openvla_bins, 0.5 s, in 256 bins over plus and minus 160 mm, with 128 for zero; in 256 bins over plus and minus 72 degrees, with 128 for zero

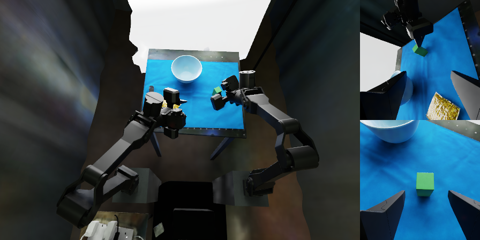R 195 -125 912, -35 -26 90, 87 -46 20, 58. L 16 -42 783, 70 -28 66, -3 91 41, 59. Camera 878, 1 -36 -93

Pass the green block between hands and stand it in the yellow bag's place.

118 121 154 129 129 129 55 128 128 128 128 128 128 175
